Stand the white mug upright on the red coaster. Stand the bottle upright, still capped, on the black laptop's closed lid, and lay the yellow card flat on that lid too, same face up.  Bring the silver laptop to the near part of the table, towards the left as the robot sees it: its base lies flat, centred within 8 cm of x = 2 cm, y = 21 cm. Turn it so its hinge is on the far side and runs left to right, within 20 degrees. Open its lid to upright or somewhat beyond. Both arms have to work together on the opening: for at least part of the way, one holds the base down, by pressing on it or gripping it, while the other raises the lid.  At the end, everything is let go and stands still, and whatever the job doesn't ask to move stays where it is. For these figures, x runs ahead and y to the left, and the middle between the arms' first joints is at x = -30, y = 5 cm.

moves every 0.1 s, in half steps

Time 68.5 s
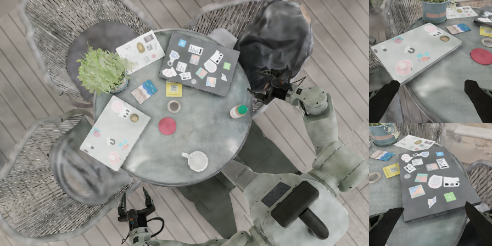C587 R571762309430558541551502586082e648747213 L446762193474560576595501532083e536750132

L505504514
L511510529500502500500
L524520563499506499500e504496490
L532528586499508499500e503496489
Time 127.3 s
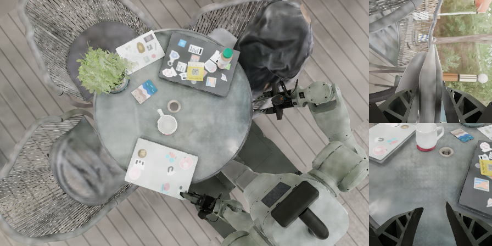C587 R572763282427567490486500599035e661740224 L494803180406507533493400502022e593732138

L500498497
hold
hold
hold
L500498500499500501529
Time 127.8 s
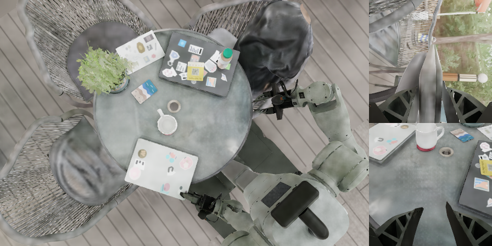C587 R572763282427567490486500599035e661740224 L495803180406507532493400502026e593731138

L500498500499500501529
L500500500500500500520
L501504501
hold
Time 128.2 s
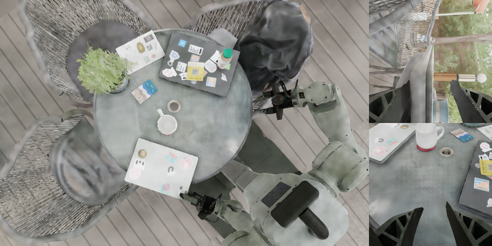C587 R572763282427567490486500599035e661740224 L494802180406506532494400502049e593731137

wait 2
L496502484
L492500469
L476500446500504500500
L460498436497508500500e464498437
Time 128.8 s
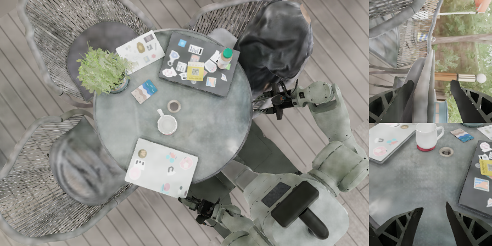C587 R572763282427567490486500599035e661740224 L491803173406507534493400502049e590731132

L430500459493528498500e435504412
L411500497493550496500
L391492513493556498500
L385492522493556498500
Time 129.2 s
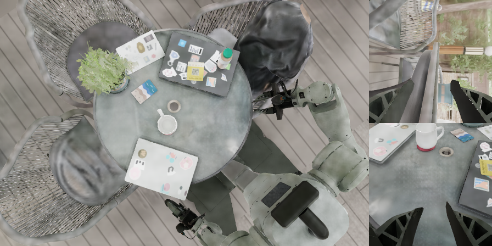C587 R572763282427567490486500599035e661740224 L474804172423513563490401508049e571733116

L379492530493552498500
L376492536493550501500
L377492543494546500500
L379492547494542500500e347522528
